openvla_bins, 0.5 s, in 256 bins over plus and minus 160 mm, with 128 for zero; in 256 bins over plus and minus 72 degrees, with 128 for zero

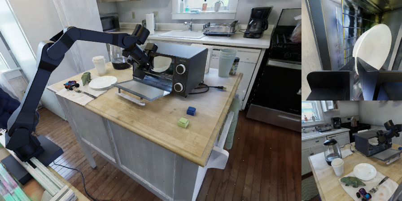R 8 -175 786, 49 27 83, 41 -91 5, 2. Camera 413, -5 -83 -55

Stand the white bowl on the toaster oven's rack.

131 129 132 129 129 127 0
